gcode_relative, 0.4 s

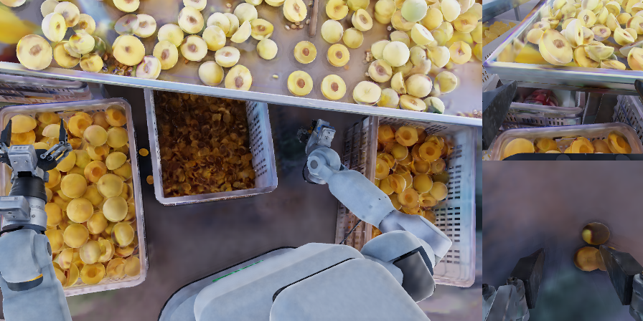R 375 -442 39, 47 -32 -82, -57 -82 0, 52. L 540 320 534, 92 -29 -28, -30 -95 0, 101. Camera 210 131 1455, 10 -20 -97, -36 -92 16

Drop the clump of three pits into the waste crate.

T1 G91 G1 X-11.9 Y-6.2 Z3.8 A1.2 B1.6 C-1.7 S52.2
